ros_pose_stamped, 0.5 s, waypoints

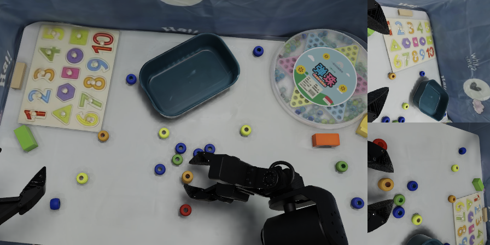R 278 10 63, 9 69 -72, 99 -14 0, 50. L 267 333 222, 78 -22 -59, -28 -96 -2, 92. Camera 193 16 878, 25 2 -97, 10 -100 0
right_pose: {position: {x: 0.2781, y: 0.0105, z: 0.0631}, orientation: {x: -0.699, y: -0.610, z: -0.281, w: 0.246}}
right_gripper: {position: 0.0504}
left_pose: {position: {x: 0.2666, y: 0.3333, z: 0.2224}, orientation: {x: 0.881, y: -0.131, z: 0.451, w: 0.057}}
left_gripper: {position: 0.0924}

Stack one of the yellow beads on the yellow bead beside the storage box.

right_pose: {position: {x: 0.3501, y: -0.0659, z: 0.0809}, orientation: {x: -0.849, y: -0.372, z: -0.343, w: 0.150}}
right_gripper: {position: 0.0514}
